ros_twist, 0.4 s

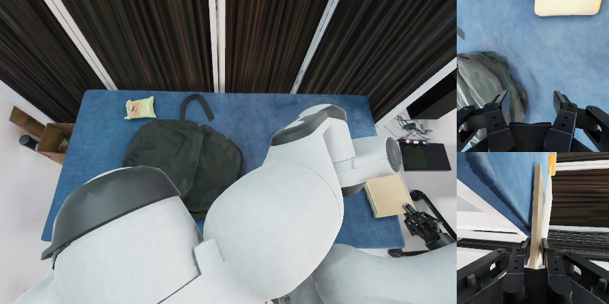R 255 -606 11, 83 53 -16, 14 8 99, 15. L 338 -157 131, 18 44 -88, -42 -78 -47, 57. Camera 95 11 844, 37 0 -93, 5 -100 2

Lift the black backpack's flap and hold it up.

right_twist: {linear: {x: -0.002, y: -0.001, z: 0.021}, angular: {x: -0.02, y: 0.02, z: 0.00}}
right_gripper: {position: 0.000}
left_twist: {linear: {x: -0.013, y: 0.131, z: -0.017}, angular: {x: 0.22, y: -0.14, z: 0.43}}
left_gripper: {position: 0.054}
